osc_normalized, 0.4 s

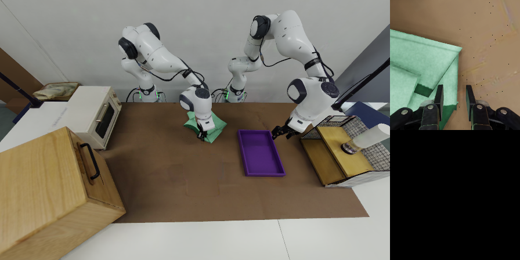R 530 65 24, 9 10 -99, 89 -45 4, 30. L 604 480 139, -1 -1 -100, 5 -100 1, 80. Camera 1017 -31 799, -58 4 -82, 2 100 4

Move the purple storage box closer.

[0.004, 0.007, -0.029, 0.001, -0.004, 0.004, 0.32, 0.059, 0.063, -0.207, -0.006, 0.003, -0.040, -0.80]
